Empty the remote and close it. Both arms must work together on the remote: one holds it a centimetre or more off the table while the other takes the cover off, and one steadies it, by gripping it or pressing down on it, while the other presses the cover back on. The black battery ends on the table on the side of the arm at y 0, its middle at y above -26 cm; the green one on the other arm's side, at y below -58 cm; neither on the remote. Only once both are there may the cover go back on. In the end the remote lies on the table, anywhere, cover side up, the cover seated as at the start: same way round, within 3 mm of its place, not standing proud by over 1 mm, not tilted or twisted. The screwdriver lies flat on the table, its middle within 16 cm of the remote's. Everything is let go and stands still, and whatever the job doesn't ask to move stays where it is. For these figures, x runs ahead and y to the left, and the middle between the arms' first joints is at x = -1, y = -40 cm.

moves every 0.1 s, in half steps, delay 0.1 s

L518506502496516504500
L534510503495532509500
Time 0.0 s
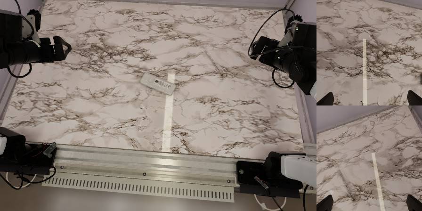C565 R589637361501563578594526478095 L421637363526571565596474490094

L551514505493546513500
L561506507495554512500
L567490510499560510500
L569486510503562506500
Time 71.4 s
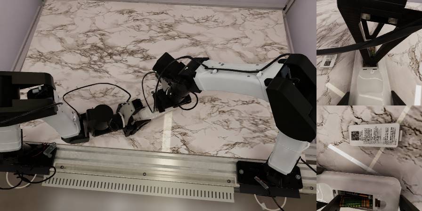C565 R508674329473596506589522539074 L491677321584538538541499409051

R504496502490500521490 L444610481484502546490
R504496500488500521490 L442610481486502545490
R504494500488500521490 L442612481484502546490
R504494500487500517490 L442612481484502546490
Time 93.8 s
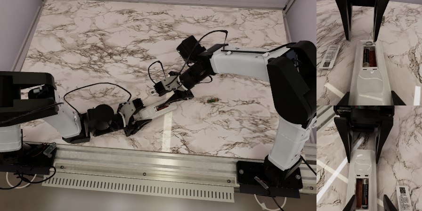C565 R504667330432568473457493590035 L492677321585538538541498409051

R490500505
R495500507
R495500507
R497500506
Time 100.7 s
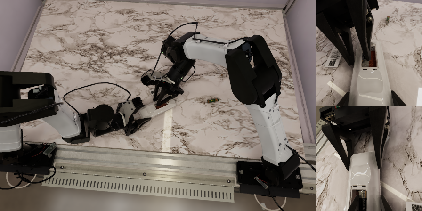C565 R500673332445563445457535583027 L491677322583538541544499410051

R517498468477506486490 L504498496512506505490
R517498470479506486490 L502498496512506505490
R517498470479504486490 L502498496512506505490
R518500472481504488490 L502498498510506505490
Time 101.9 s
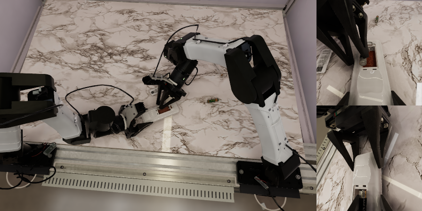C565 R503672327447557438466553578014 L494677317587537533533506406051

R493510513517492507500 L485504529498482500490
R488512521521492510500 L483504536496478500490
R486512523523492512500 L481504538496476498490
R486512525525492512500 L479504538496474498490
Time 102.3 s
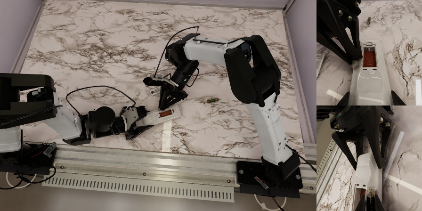C565 R504671325448556435468557575013 L494677316588538530530507405051

R484512526527492512500 L479504540496474498490
R484512528527492512500 L479504540496474498490
R476512544540490521527 L479504540496474498490
R468512563555486527527 L479504540496474498490
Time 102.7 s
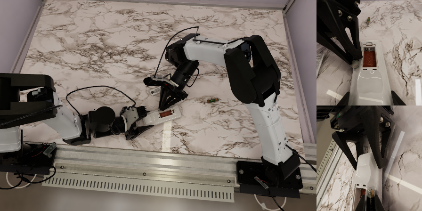C565 R504671325448555435468557575021 L494677316588538530530507405051

R476508548554494525519 L479504540492474497490
R475488538551506528500 L479506540486472495490
R484478524547516526500 L478508540479472494490
R487472517540522519500 L478508542475470492490
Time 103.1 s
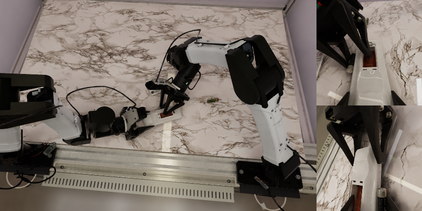C565 R507674322447559439469553579039 L495676315588537529527509404051

R480470528536518517500 L476508546475468492490
R474460541544510522500 L475506554477464494490
R468448545549502526500 L473506561479460494490
R468440545553498527500 L473504561479460494490
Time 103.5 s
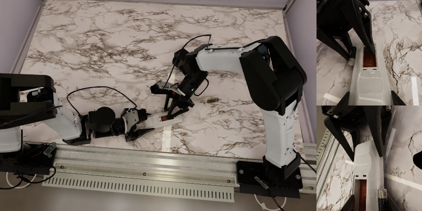C565 R509674320444563447477550584039 L495677313589538524523507403051

R468436545553496529500 L473504561479460494490
R462438550560492537479 L473504563481460494490
R462440552566490542479 L473504563481460494490
R460440552573486548485 L473504563481458494490
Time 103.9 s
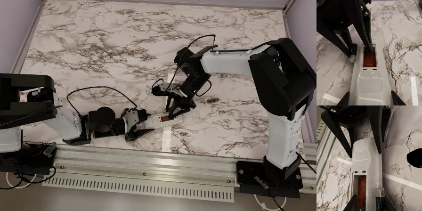C565 R510674320444568453477542588031 L495677312590538523522507403051

R460438552579480553493 L472506565479456494490
R458444552579480551500 L470506567479456494490
R457448554579480551500 L470506567479456494490
R457450558583480551500 L470506567479456494490
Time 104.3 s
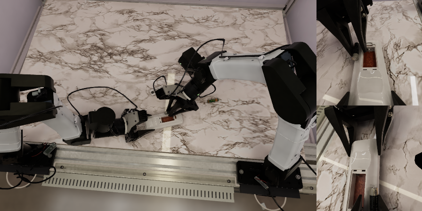C565 R511673320438569464470521593020 L495677312590538523521508403051

R456450564585480551500 L470506567479456494490
R456452568587482550500 L472504567479456494490
R456452572589482548500 L473506561482458496490
R460452566576486541500 L477504552486464495490
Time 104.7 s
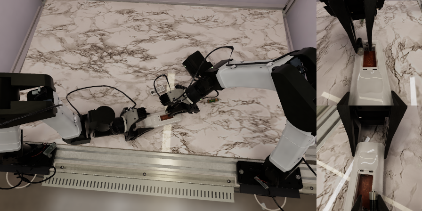C565 R510672321430567474463497593020 L494677314589538525526504403051

R464454564563490532500 L480502546488466495490
R465454561553494527500 L480502546490468495490
R469454557546494522500 L480502544490468497490
R471456553544496520500 L481504540490470497490
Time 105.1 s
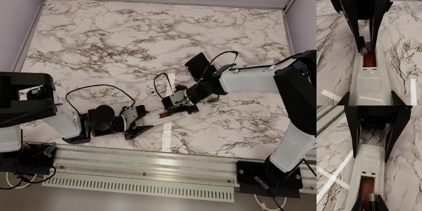C565 R509672322427565477461487591020 L494677315588538527528503404051

R471456553542496520500 L483504538490472497490
R472456549538496519500 L485502535490474497490
R474458545534498519500 L485502531490476497490
R476460540530498517500 L488502525492480497490
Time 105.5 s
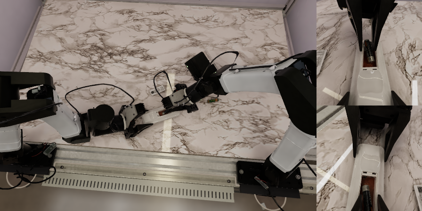C565 R508672324427566482460480589020 L493677318587538531532502405051

R475460532524498516500 L490502519492482497490
R476464524518498516500 L493500515492486497490
R480466518513498515500 L495502509494490497490
R483472516509498513500 L498502504494494497490
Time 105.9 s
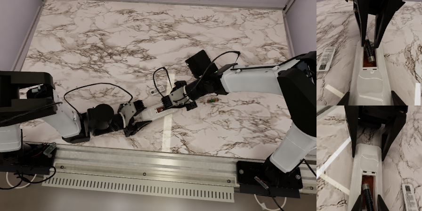C565 R508670327426565486460473587020 L492677321585538536539502408051

R485478511507498511500 L503500492494500497490
R487482507505498510500 L509502483494506499490
R488486503503498508500 L508500481498508498490
R492488503 L508500481498510500490
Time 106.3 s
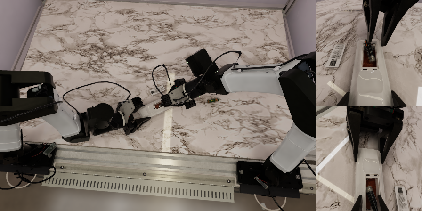C565 R506668328423563489461468586020 L491677323583538540544500410051

R496492500 L508500481498510498490
R498496500 L510500479498510500490
L510500479498510500490
L508500479498510500490
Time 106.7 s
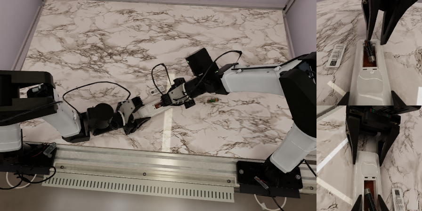C565 R505667328422562488461467586020 L491677323583538541544500410051

L510498479498510498490
R503498508493494487509 L510498479498510498490
R505498512490488477509 L510498479498510498490
R509500513485482465506 L510500479498510498490
R524528500478480454500 L510500479498510498490
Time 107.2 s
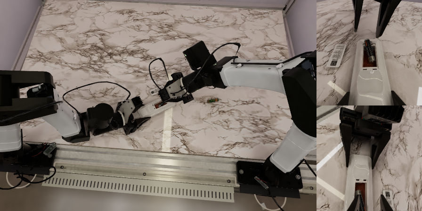C565 R503662332423562487458465584027 L491677323583538541544500410051

R538554480474486456500 L510500479498510500490
R546560476472486452500 L510500479498510500490
R548552478473484450500 L510500479498510500490
R539542488478486458500 L510498479498512498490
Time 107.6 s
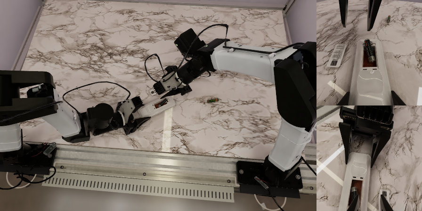C565 R503661334434572476447479582027 L491677323583538541545500411051

R539538490480484456500 L510498479498512498490
R547540482475482450500 L510498479498512498490
R543540484478486456500 L510500479498512498490
R540540478481490466500 L510500479498510500490
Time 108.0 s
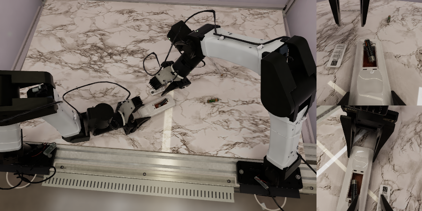C565 R502661338445578470439488579027 L491677323583538541545500411051

R543540466483494471500 L508500481498510500490
R537536469486494477500 L508500481498510500490
R530534477488496481500 L509498485498508498490
R526532482490496483500 L509498485498508498490
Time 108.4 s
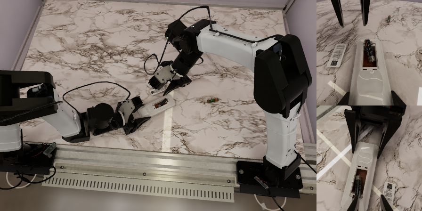C565 R505662336450580466438495578027 L491677323583538541545500411051

R523530484493498485500 L509498485498508498490
R515522489495498490500 L507498485498508498490
R509512493497498494500 L507498485498508498490
R506506495 L507500485498508498490
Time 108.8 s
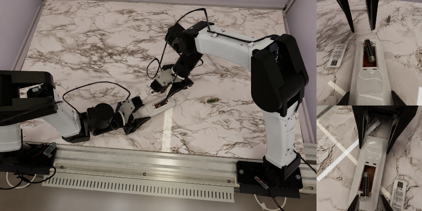C565 R507665335456582463436500577027 L491677323583538541545500411051

R502506496 L507500485498508500490
R500504498 L507500485498508500490
L507500485498508500490
L507498485498508498490
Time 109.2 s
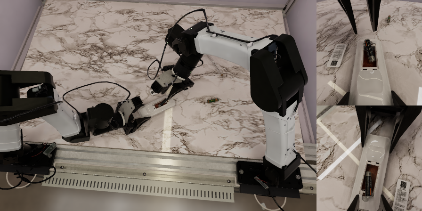C565 R508666334457582462436501577027 L491677323583538541545500411051

L509498485498508498490
R498508496498500500500 L509498485498508498490
R495514492496500498500 L507500485498508498490
R495514492 L507500485498508498490
R495516492496500498500 L507500485498508498490
R493516495496498498500 L507500485498508500490
R493516495 L507500485498508500490
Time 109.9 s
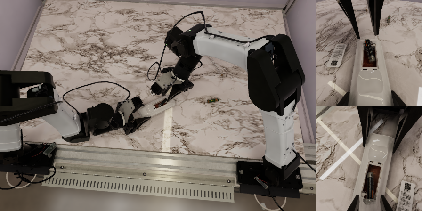C565 R508668333458582461436504577027 L491677323583538541545500411051

R492518497496500498500 L507500485498508500490
R492516499 L507498485498508498490
R492510501 L509498485498508498490
R490504503 L509498485498508498490
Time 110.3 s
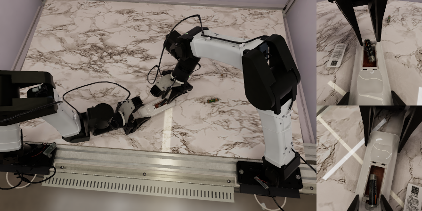C565 R508671332460581458436507576027 L491677323583538541545500411051

R492502503 L507500485498508498490
R492502503 L507500485498508498490
R492502503 L507500485498508498490
R492502503 L507500485498508500490
R492502503 L507500485498508500490
R494500501 L507500485498508500490
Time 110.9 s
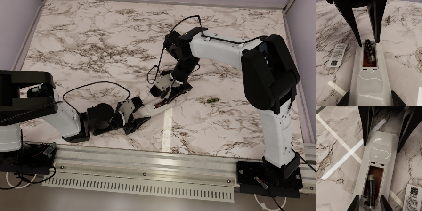C565 R507671333459582459435506576027 L491677323583538541545500411051

L507498485498508498490
L509498485498508498490
L509498485498508498490
R498498500498500500484 L507500485498508498490
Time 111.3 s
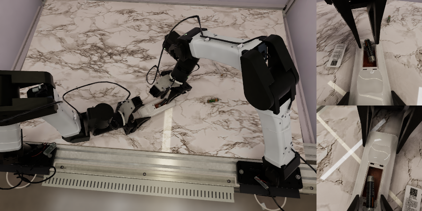C565 R507671333459582459435506576027 L491677323583538541545500411051

R500498500498500500484 L507500485498508498490
R500500500498500500489 L507500485498508500490
R504500498 L505500490
R504500498 L505500490
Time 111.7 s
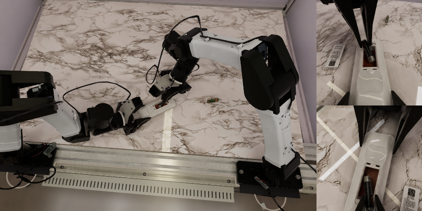C565 R507671333458581460435505576013 L491677323583538540543499410051

L505498490
R504498498498500498488 L505498490
R504500498498500498488 L505498490
R502500498498500498491 L505498490
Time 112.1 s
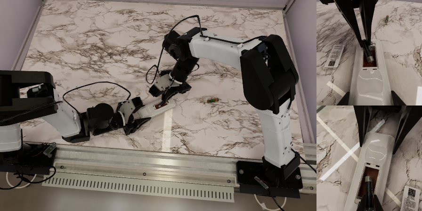C565 R507671332459581458435507576009 L491677322583538540543499410051

R498500504502500502492 L505498490
R498500504502500502492 L505498491
R498500504502500502492 L505498491
R498500502 L505498490
R496500502 L505498490
R496500502 L505498491
L505498491
L505498491
L505498490
L505498490
L505498490
R500488502 L505498491
R500478502 L505498490
R500466502 L505498490
R498456502 L505498491
R503436514 L505498491
R510420525 L505498490
